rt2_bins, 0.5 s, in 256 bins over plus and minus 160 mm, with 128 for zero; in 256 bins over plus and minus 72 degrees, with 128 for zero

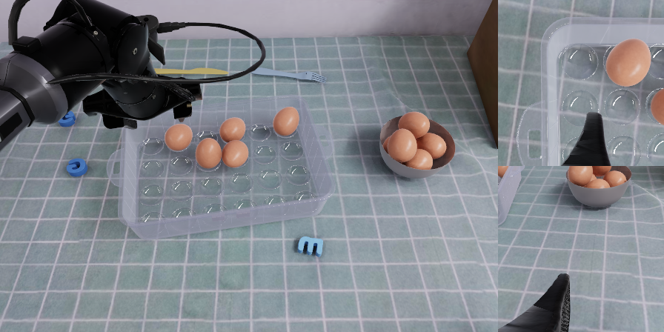R 175 -264 115, 92 13 -37, 13 -99 -4, 100. L 456 187 133, 44 2 -90, 14 -99 5, 61. Camera 48 48 543, 61 1 -79, 0 -100 -2

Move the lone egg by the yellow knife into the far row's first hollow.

0 128 128 128 128 128 128 0 136 121 115 128 131 130 99
